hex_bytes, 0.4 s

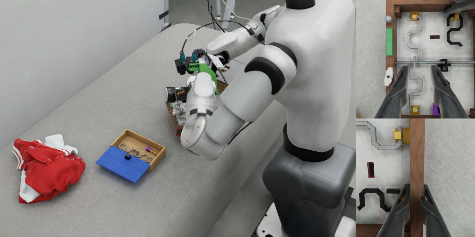R 39 842 1132, -46 89 -1, -23 -11 97, 9. L 32 791 1041, -22 72 66, 97 9 23, 19. Camera 895, 0 64 77, 100 -1 0

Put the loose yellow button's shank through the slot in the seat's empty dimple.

7E77F9834800800800FFF8008068007F6800800873
